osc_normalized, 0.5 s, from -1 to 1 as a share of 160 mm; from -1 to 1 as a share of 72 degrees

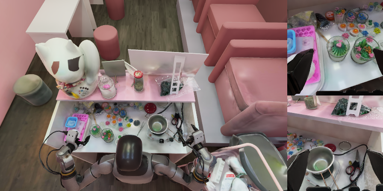R 166 -275 331, 88 38 -27, 40 -92 -1, 82. L 154 316 223, 79 -23 -57, -27 -96 1, 82. Camera -102 -50 1135, 51 1 -86, 2 -100 1

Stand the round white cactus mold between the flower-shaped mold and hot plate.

[0.000, 0.000, 0.000, 0.000, 0.000, 0.000, -1.00, -0.041, 0.410, -0.225, -0.007, -0.041, 0.335, -1.00]
